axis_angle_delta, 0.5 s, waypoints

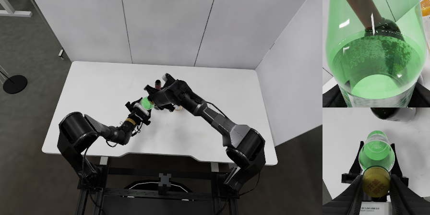R 285 46 253, 31 40 -86, -40 -77 -50, 30. L 329 95 136, 89 -36 -28, -45 -74 -50, 60. Camera -102 -1 940, 46 2 -89, 7 -100 2

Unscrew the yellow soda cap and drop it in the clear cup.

right position: 0.0 -0.2 0.1; rotation: -0.32 -0.40 0.86 70.7; gripper: 1.5
left position: 0.0 -0.2 0.1; rotation: -0.24 -0.11 -0.97 0.3; gripper: 4.5
